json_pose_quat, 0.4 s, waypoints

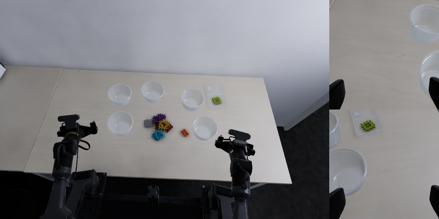R 224 -341 215, 72 -14 -68, -17 -99 2, 99. L 221 357 220, 73 18 -66, 24 -97 0, 99. Camera -129 -45 1052, 50 3 -87, 10 -99 2
{"right": {"position": [0.224, -0.341, 0.215], "rotation": [0.042, 0.913, -0.074, 0.399], "gripper": 0.099}, "left": {"position": [0.221, 0.357, 0.220], "rotation": [0.052, -0.904, -0.111, -0.410], "gripper": 0.099}}

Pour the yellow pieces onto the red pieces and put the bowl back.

{"right": {"position": [0.225, -0.341, 0.217], "rotation": [0.040, 0.910, -0.076, 0.405], "gripper": 0.100}, "left": {"gripper": 0.100}}
